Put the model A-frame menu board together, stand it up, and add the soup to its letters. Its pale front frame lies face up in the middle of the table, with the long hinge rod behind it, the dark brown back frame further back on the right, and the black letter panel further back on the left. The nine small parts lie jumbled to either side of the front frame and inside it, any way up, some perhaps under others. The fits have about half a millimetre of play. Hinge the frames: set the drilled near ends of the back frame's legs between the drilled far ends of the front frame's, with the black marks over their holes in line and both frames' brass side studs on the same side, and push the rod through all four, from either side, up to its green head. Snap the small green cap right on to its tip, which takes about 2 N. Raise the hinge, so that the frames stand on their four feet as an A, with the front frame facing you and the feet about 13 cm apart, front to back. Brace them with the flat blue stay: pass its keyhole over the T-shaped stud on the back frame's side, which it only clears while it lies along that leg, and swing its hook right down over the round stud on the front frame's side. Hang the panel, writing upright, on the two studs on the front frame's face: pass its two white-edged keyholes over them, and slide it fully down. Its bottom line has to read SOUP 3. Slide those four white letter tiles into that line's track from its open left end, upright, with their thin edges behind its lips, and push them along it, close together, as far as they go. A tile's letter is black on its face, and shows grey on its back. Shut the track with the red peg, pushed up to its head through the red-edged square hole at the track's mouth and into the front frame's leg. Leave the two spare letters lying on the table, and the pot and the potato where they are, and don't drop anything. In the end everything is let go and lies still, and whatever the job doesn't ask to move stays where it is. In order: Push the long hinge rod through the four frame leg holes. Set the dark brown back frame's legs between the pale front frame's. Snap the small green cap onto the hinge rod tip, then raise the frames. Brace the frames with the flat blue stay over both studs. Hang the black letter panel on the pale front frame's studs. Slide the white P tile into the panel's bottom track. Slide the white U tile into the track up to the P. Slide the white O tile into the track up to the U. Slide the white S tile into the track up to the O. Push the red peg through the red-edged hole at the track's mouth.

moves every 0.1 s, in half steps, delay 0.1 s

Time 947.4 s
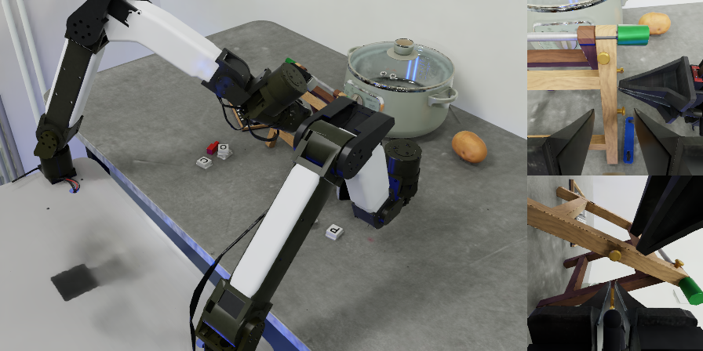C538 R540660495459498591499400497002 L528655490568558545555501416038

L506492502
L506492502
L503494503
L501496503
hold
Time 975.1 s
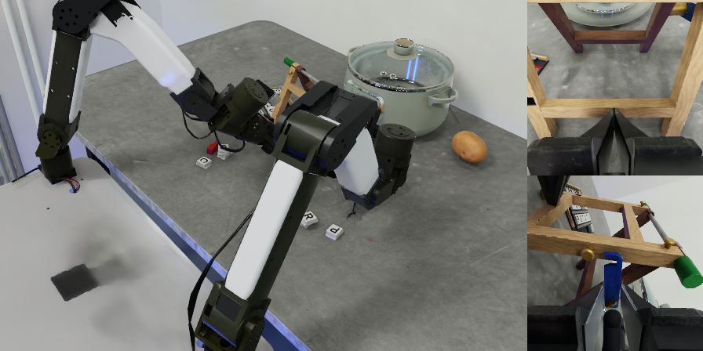C538 R539658497471509595525405517015 L512672504567561542554500416000

R504498501 L505504506503500499500
R504498501 L505504504
R504498501 L505504504
L505500506501498498500
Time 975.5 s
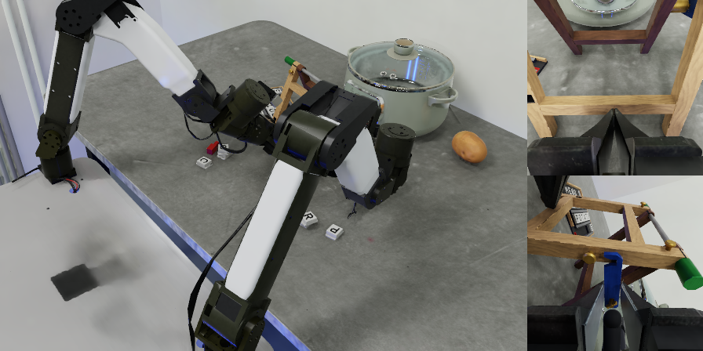C538 R540658498471509595524404517015 L513673504567560543553500415000

L508496507
L509496505502498494500
L509494505
L508494507
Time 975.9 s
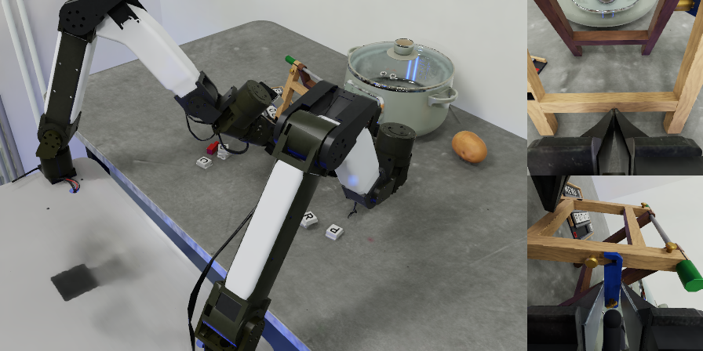C538 R540658498471509595524404516015 L514674505568560543554500416000

L506496506
L507494504
L503494503
L503494503
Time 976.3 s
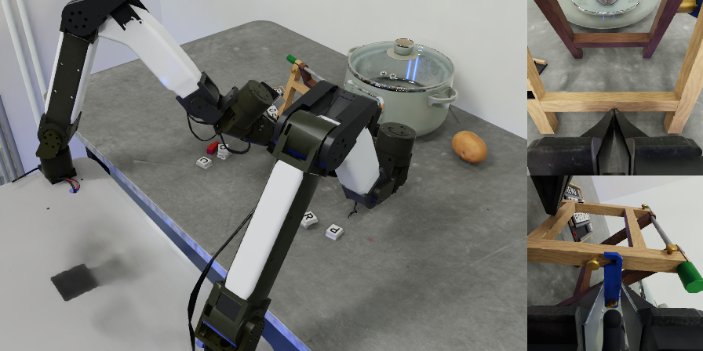C538 R540658498471509595524404516015 L515674506568559544554500416000

L501494503
L501494503
L502494501
L502496501
L502496501
L501496503
